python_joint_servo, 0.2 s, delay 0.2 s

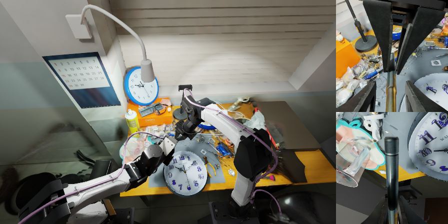R joints 26 107 94 -72 -33 71, 293 -39 184, -17 53 -83, -71 -65 -28, 9. L joints -54 74 34 18 -14 4, 263 -9 190, 72 -59 -37, -67 -73 -15, 30. Camera -66 27 822, 65 -4 -76, -6 -100 0
right.servo_j([0.455, 1.868, 1.649, -1.251, -0.584, 1.232])
right.gripper.move(0.009)
left.servo_j([-0.946, 1.294, 0.588, 0.312, -0.245, 0.068])
left.gripper.move(0.030)

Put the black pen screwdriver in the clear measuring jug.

right.gripper.move(0.007)
left.servo_j([-0.946, 1.296, 0.590, 0.312, -0.245, 0.068])
left.gripper.move(0.017)
